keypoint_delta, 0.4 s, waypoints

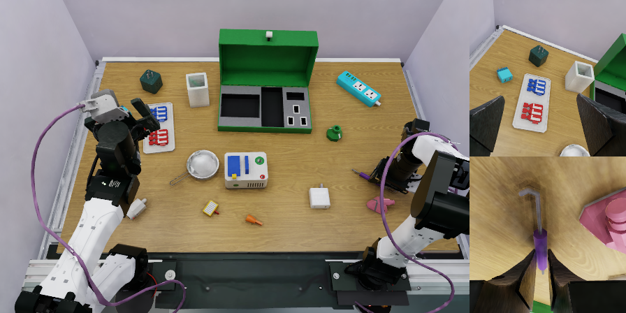R 423 931 450, 1 100 1, -56 2 -83, 12. L -255 679 509, -23 8 97, 93 -26 25, 83. Camera 947, 0 87 49, 100 0 0

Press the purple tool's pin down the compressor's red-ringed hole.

R498481501492500491506499511 L517510490500507498506500503
